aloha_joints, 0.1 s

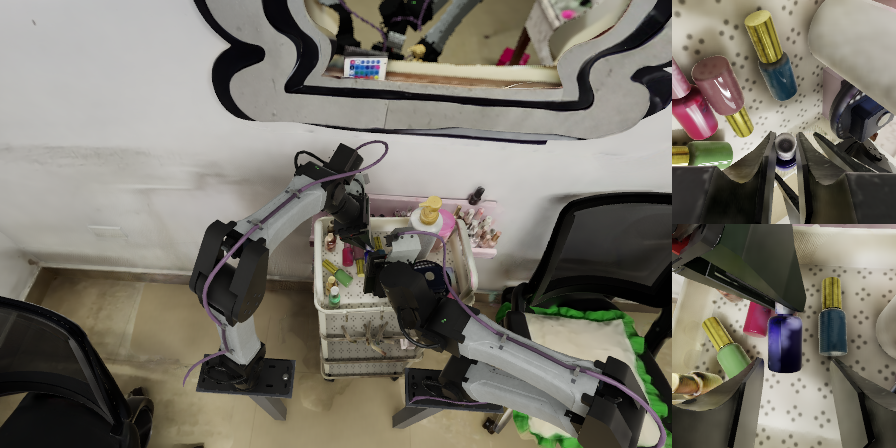R joints 57 50 27 -7 34 26, 222 -46 247, 87 29 -41, 25 -96 -14, 50. L joints -28 99 81 -50 27 -31, 278 -23 250, 7 -56 -83, -6 -83 55, 15. Camera -158 41 1016, 53 1 -85, 6 -100 2
[-0.488, 1.724, 1.411, -0.881, 0.474, -0.543, 0.17, 0.990, 0.868, 0.475, -0.125, 0.601, 0.462, 0.57]

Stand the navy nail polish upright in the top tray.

[-0.491, 1.710, 1.387, -0.840, 0.490, -0.496, 0.00, 0.791, 0.721, 0.561, -0.274, 0.288, 0.378, 0.57]
